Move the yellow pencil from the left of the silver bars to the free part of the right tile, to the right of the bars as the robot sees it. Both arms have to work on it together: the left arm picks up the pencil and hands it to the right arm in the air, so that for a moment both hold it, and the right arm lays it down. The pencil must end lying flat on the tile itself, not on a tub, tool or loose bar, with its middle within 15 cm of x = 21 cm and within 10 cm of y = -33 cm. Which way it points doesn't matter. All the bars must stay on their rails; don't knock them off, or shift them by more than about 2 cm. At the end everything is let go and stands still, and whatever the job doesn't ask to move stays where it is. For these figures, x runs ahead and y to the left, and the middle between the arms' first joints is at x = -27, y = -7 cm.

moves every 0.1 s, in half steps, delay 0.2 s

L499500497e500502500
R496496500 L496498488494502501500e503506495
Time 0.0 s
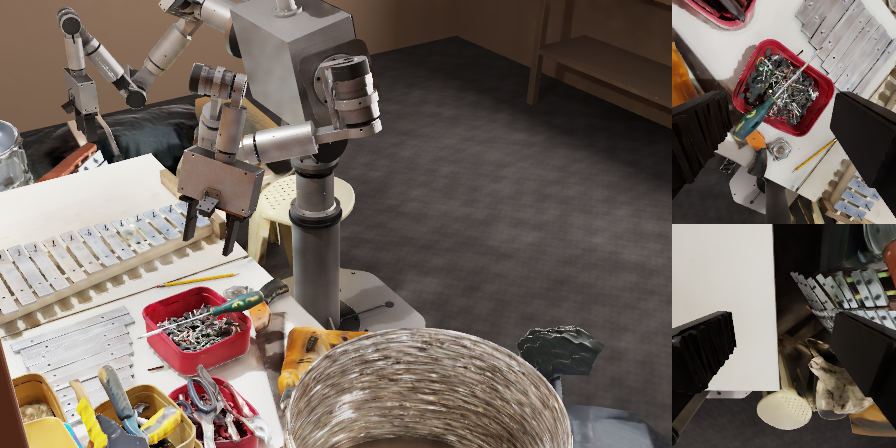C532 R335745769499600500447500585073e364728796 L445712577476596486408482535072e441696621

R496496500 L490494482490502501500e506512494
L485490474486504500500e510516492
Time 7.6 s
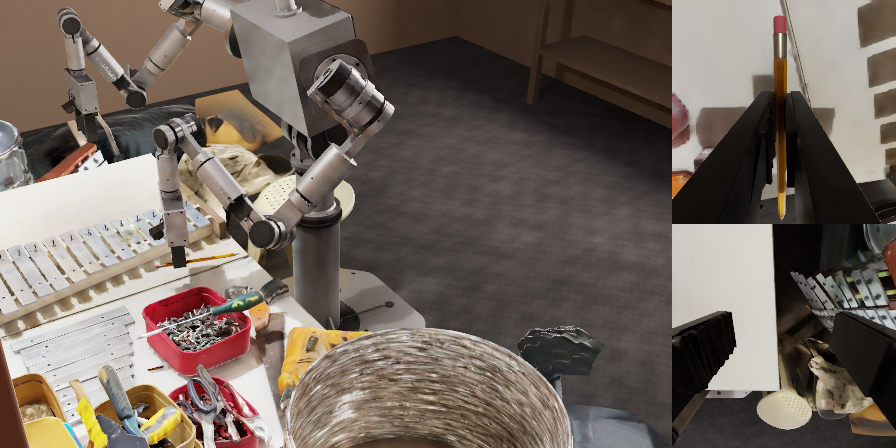C532 R335745769499600500447500585073e364728796 L418758631501600499474501597007e469723606

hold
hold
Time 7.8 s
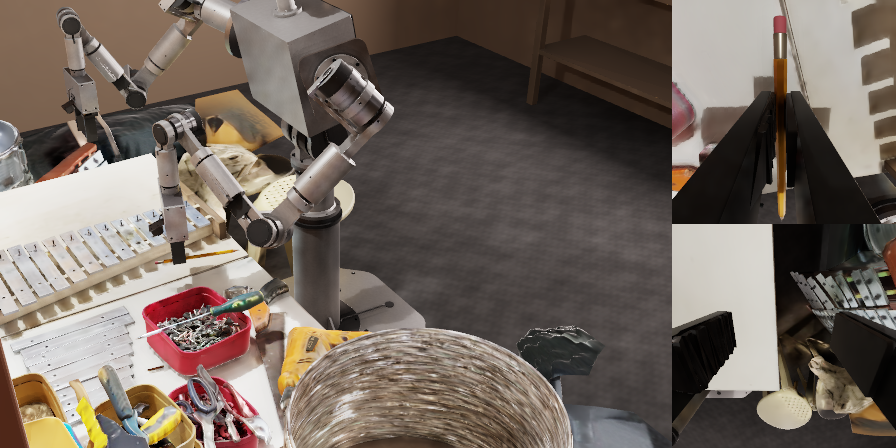C532 R335745769499600500447500585073e364728796 L418756631500600499474501597005e468722606

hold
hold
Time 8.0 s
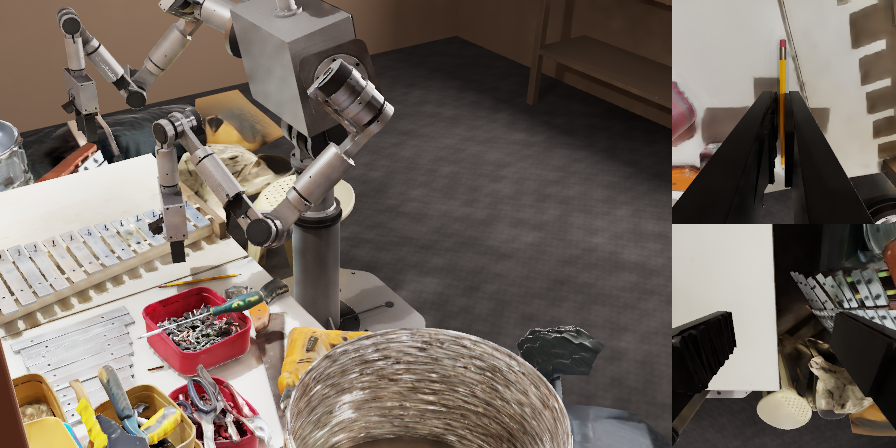C532 R335745769499600500447500585073e364728796 L418756631500600499474501597005e468722606

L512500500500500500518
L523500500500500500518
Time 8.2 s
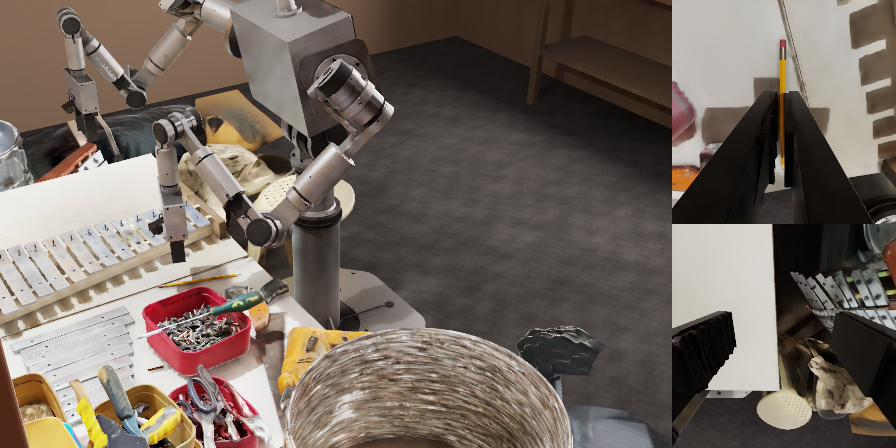C532 R335745769499600500447500585073e364728796 L418756631500600499474501597005e468722606

L516512501
L509522501
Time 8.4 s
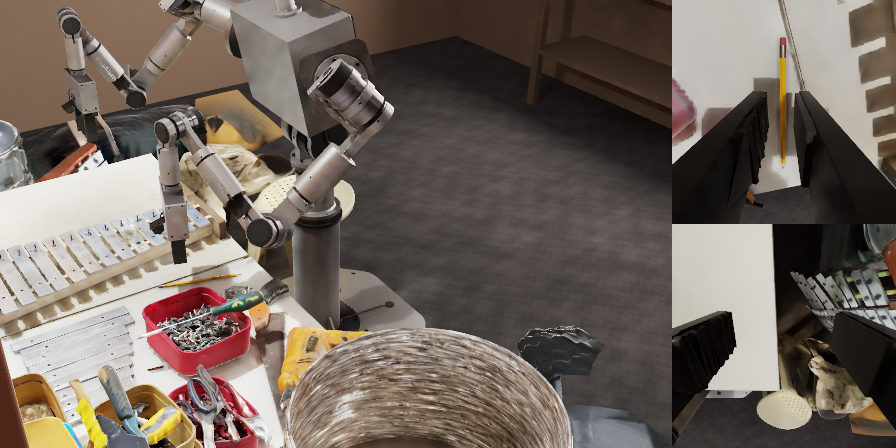C532 R335745769499600500447500585073e364728796 L420756632500600500474500597022e469723606

L506526499
L503524499
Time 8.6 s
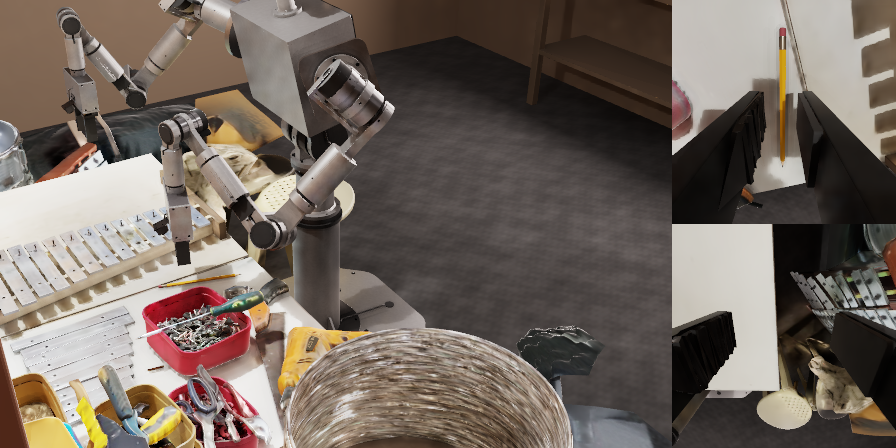C532 R335745769499600500447500585073e364728796 L420757632500600500474500596022e470724606

L503516499
L500514500
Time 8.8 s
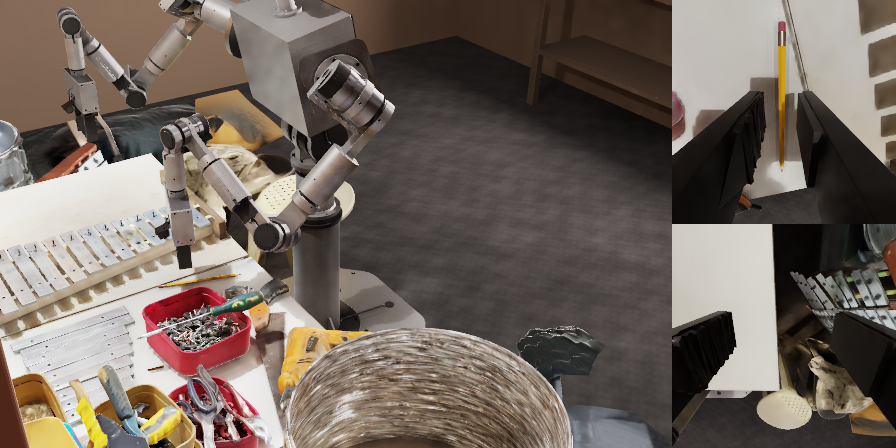C532 R335745769499600500447500585073e364728796 L421760632500600500474500596022e472725606

L500516500
L501516498
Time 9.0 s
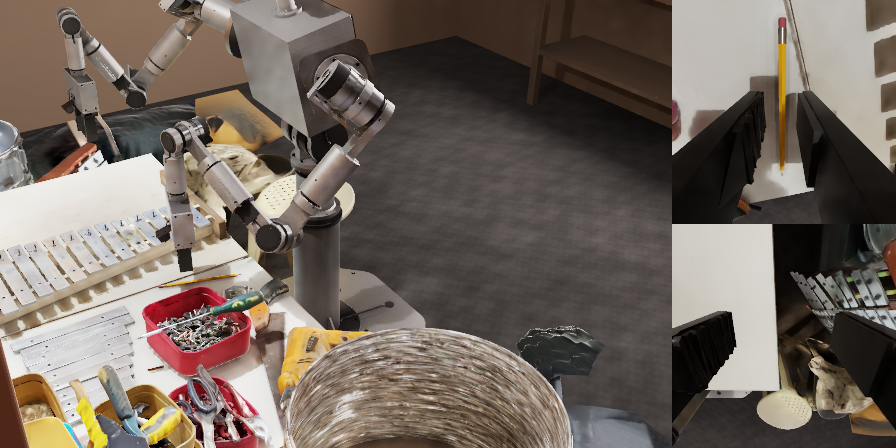C532 R335745769499600500447500585073e364728796 L421761632500600500474500596022e473726606

L501516498
L500516500
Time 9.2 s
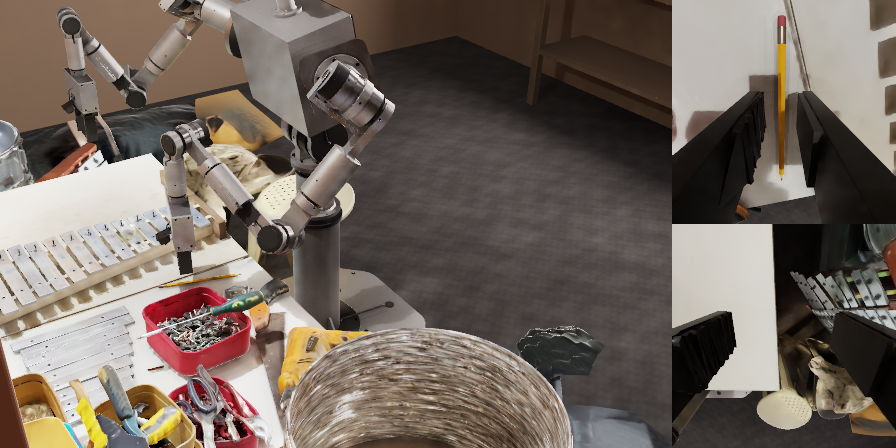C532 R335745769499600500447500585073e364728796 L421763632500600500474500596022e474726605

L502514501
L503512499
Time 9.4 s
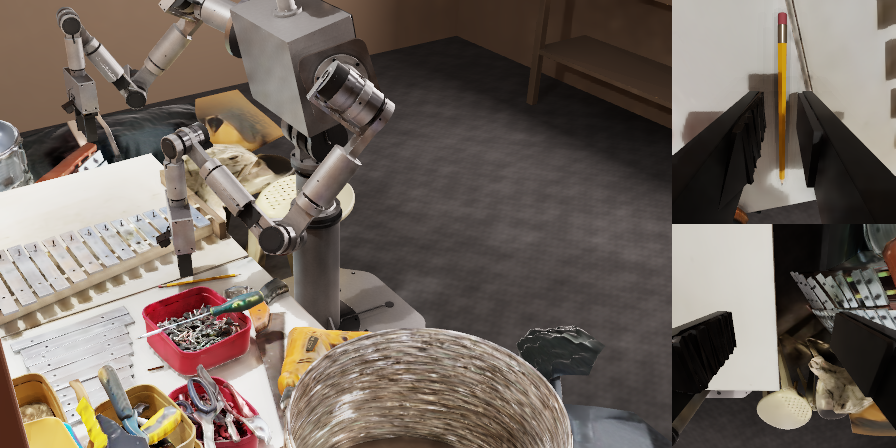C532 R335745769499600500447500585073e364728796 L421765632500600500474500596022e475726605

L501508498
L500506500
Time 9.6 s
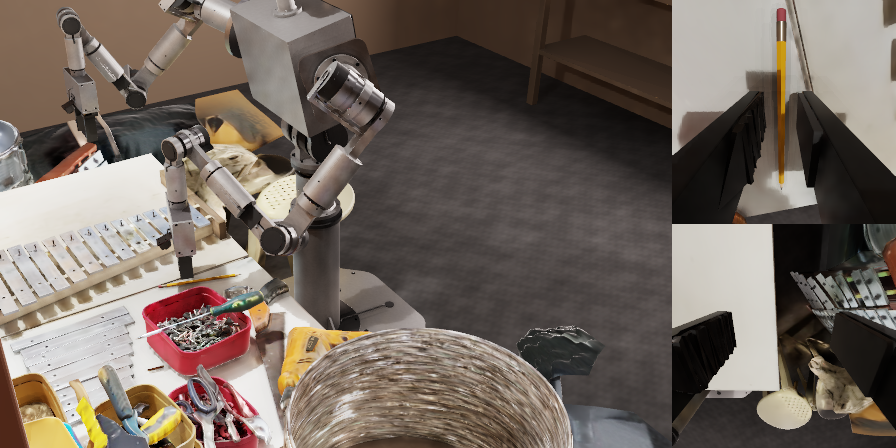C532 R335745769499600500447500585073e364728796 L421766632500600500474500596022e475727605

L500508500
L500508500
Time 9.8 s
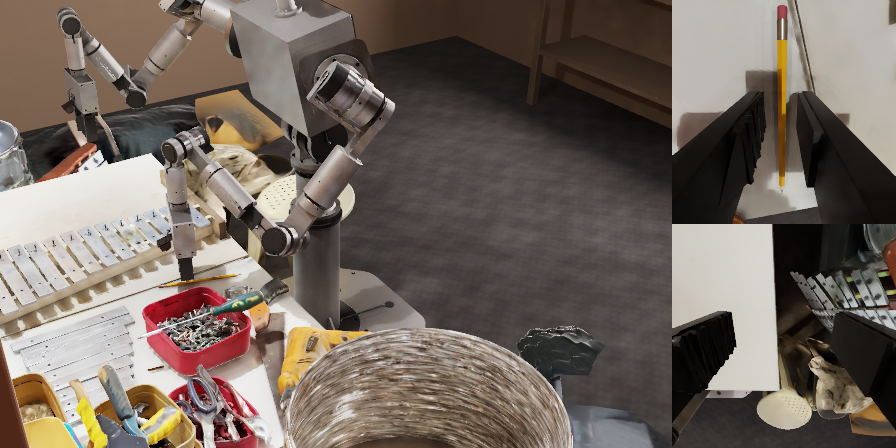C532 R335745769499600500447500585073e364728796 L421767632500600500474500596022e476727605

L500508500
L501506498
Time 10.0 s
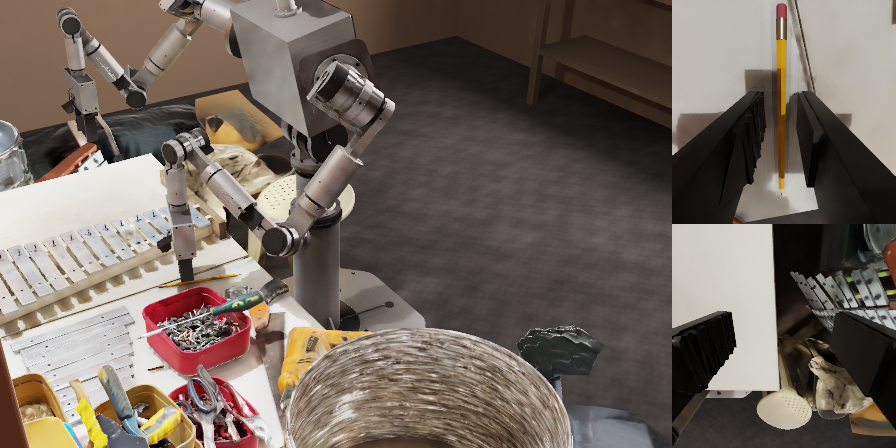C532 R335745769499600500447500585073e364728796 L421768632500600500474500596022e476727605

L501506498
L500506500
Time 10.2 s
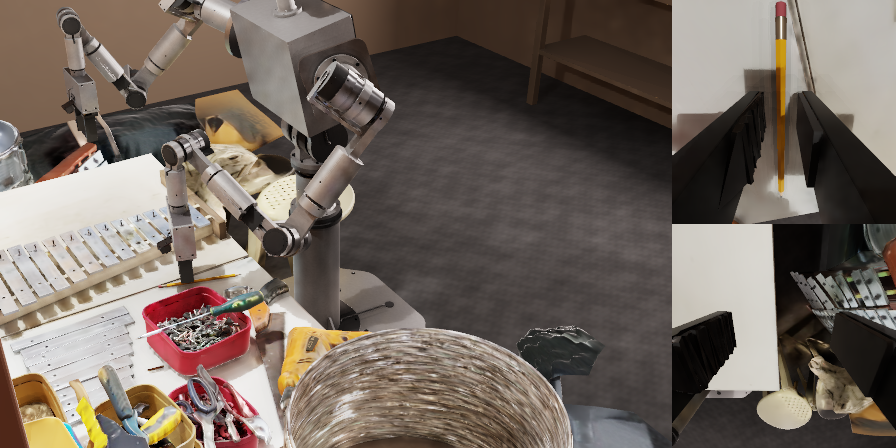C532 R335745769499600500447500585073e364728796 L421769632500600500474500596022e476727605

L500504500
L500504500
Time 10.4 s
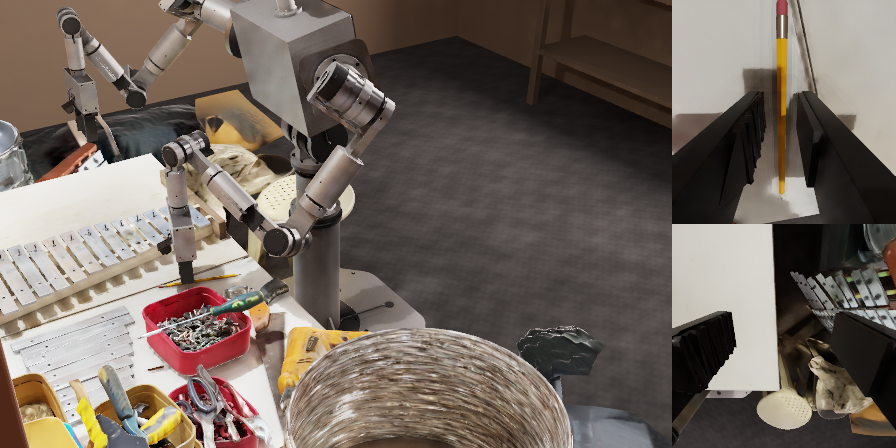C532 R335745769499600500447500585073e364728796 L421769632500600500474500596022e477727605

L500506500
L500506500
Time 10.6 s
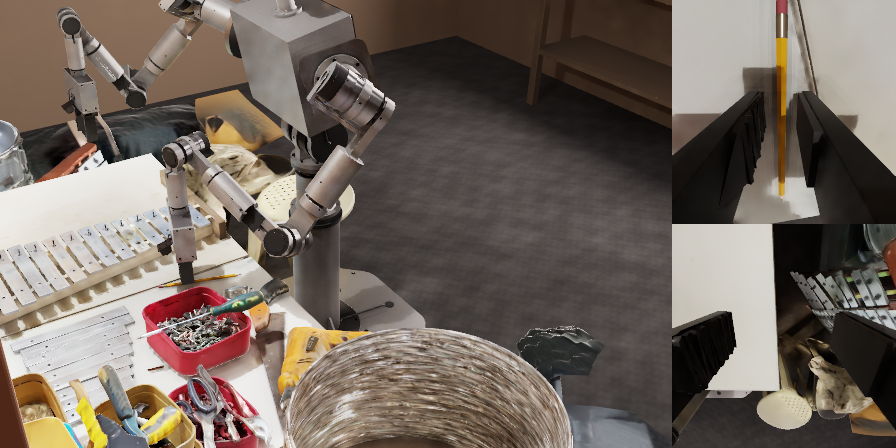C532 R335745769499600500447500585073e364728796 L421770632500600500474500596022e477728605

L500504500
L500504500
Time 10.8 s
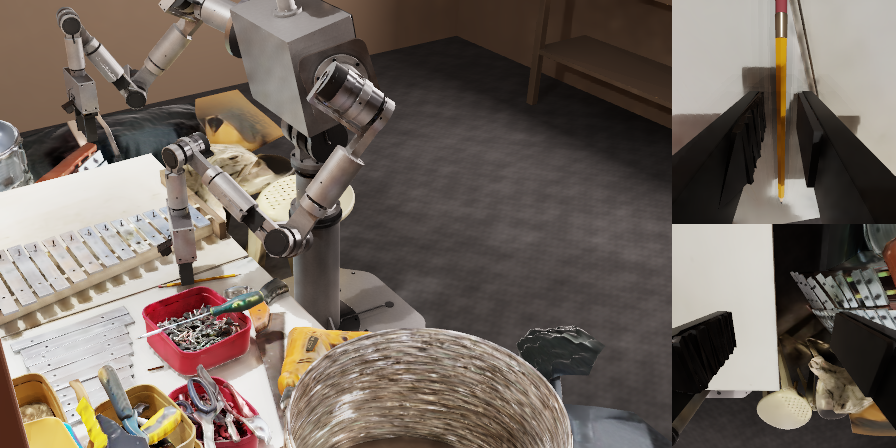C532 R335745769499600500447500585073e364728796 L421770632500600500474500596022e477728605

L500504500
hold
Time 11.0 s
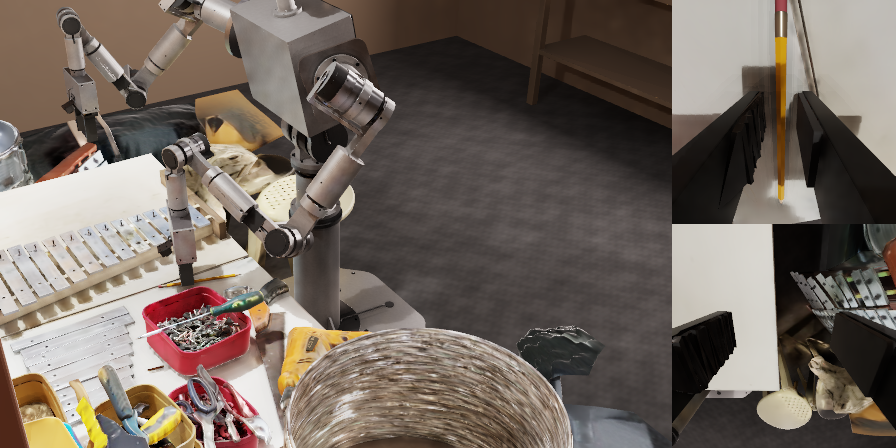C532 R335745769499600500447500585073e364728796 L421771632500600500474500596022e477728605

L501504498
L500506500
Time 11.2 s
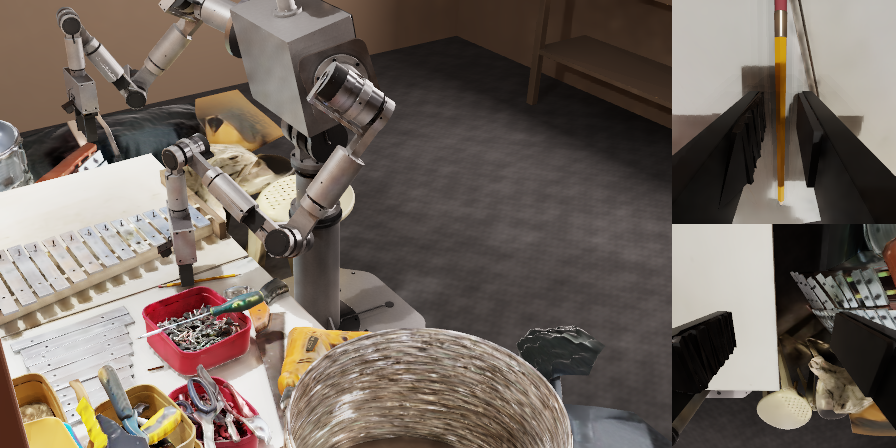C532 R335745769499600500447500585073e364728796 L421771632500600500474500596022e477728605

L500504500
hold
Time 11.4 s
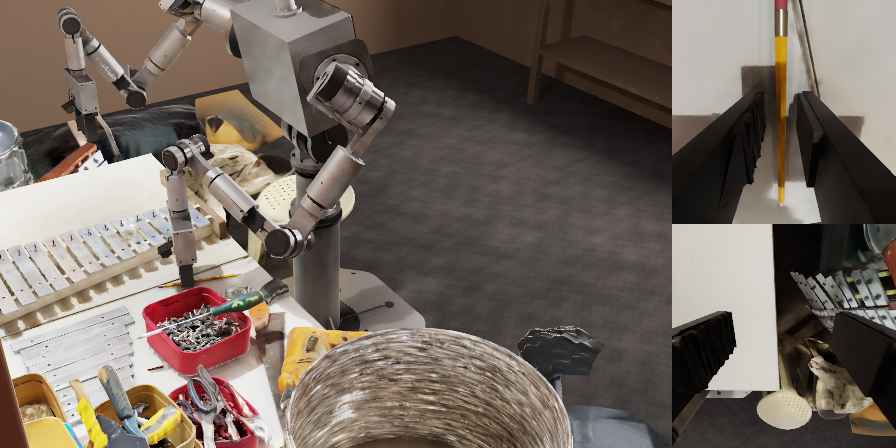C532 R335745769499600500447500585073e364728796 L421772632500600500473500596022e478728605

hold
hold
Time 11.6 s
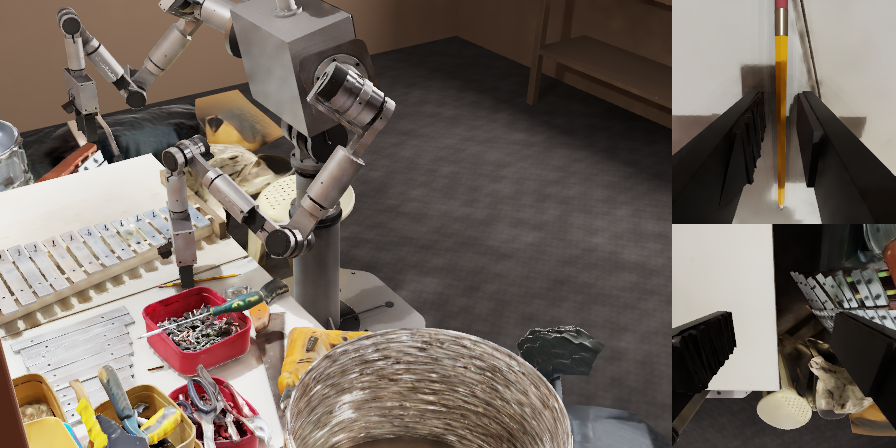C532 R335745769499600500447500585073e364728796 L421772632500600500474500596022e478728605

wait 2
L500504500
L500504500
L500504500
L500504500
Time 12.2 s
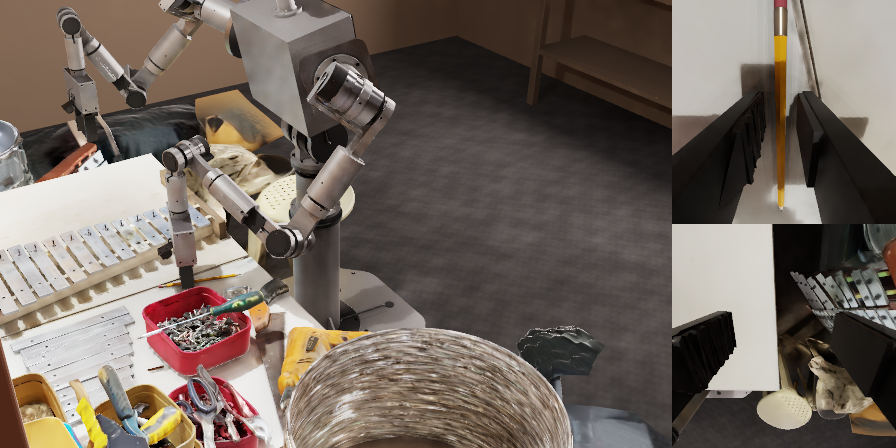C532 R335745769499600500447500585073e364728796 L421772632500600500474500596022e478728605

L500504500
L500506500
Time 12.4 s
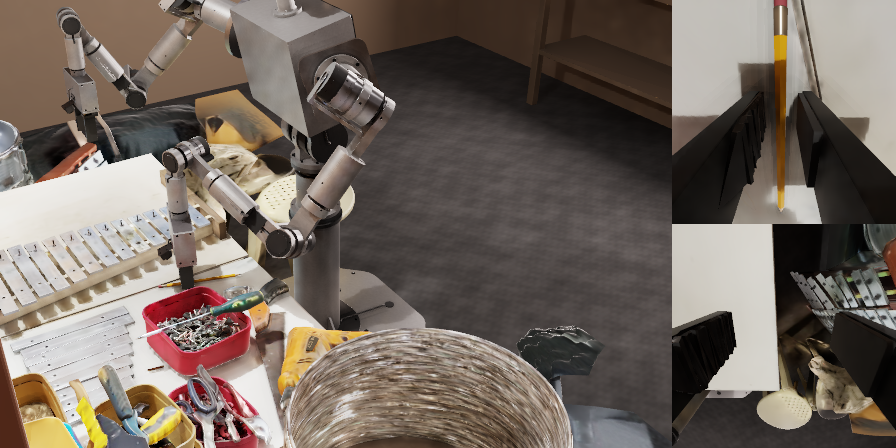C532 R335745769499600500447500585073e364728796 L421773632500600500474500596022e478728605

L501504498
L503502499
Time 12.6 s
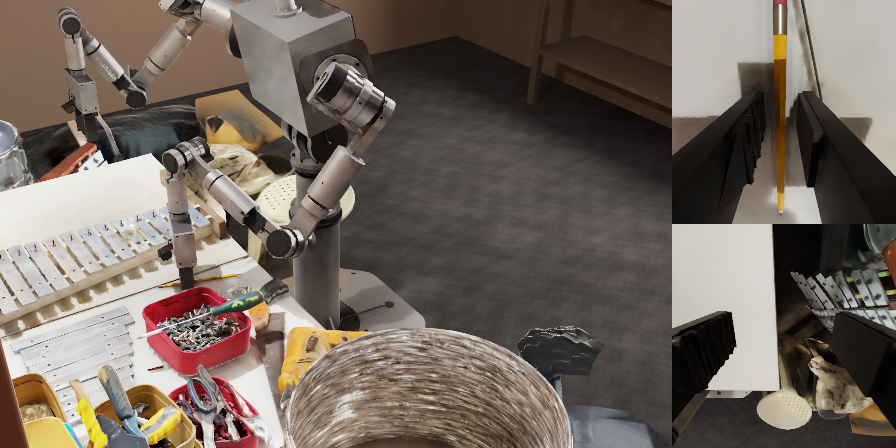C532 R335745769499600500447500585073e364728796 L421773632500600500474500596022e478728605

L502504501
hold
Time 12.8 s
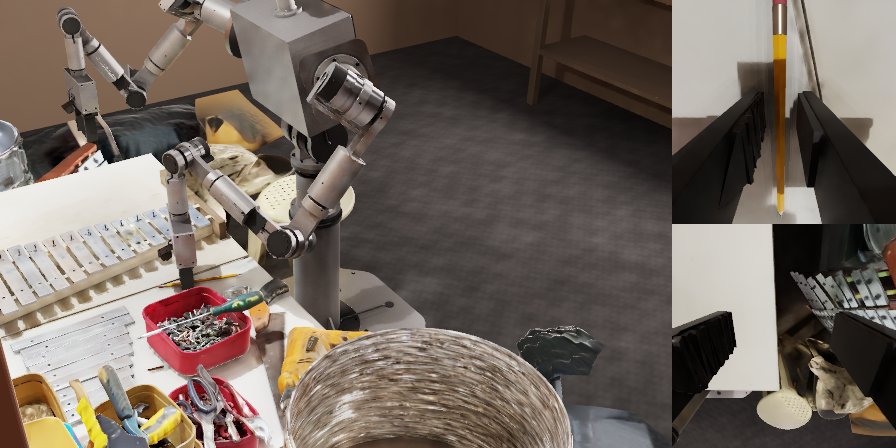C532 R335745769499600500447500585073e364728796 L421773632499600500474499596022e478728605

hold
L500500500500502500484
